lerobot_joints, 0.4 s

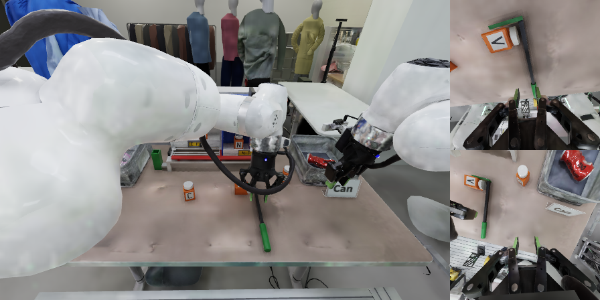R joints 41 -46 -27 -156 -23 123 16, 361 -329 172, 17 6 -98, 29 -96 0, 43. L joints -76 33 32 -86 -26 101 -30, 380 -110 88, -24 5 -97, -11 -99 -2, 42. Camera -58 15 561, 83 -3 -55, -2 -100 2
{"right_j1.pos": 40.6, "right_j2.pos": -45.6, "right_j3.pos": -27.3, "right_j4.pos": -156.3, "right_j5.pos": -22.6, "right_j6.pos": 123.0, "right_j7.pos": 15.9, "right_grip.pos": 49, "left_j1.pos": -75.5, "left_j2.pos": 32.8, "left_j3.pos": 32.2, "left_j4.pos": -85.8, "left_j5.pos": -25.5, "left_j6.pos": 100.8, "left_j7.pos": -29.9, "left_grip.pos": 48}

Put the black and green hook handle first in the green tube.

{"right_j1.pos": 39.7, "right_j2.pos": -45.6, "right_j3.pos": -30.2, "right_j4.pos": -154.8, "right_j5.pos": -23.8, "right_j6.pos": 122.0, "right_j7.pos": 11.1, "right_grip.pos": 48, "left_j1.pos": -75.6, "left_j2.pos": 33.7, "left_j3.pos": 31.7, "left_j4.pos": -87.3, "left_j5.pos": -29.0, "left_j6.pos": 104.3, "left_j7.pos": -35.2, "left_grip.pos": 48}
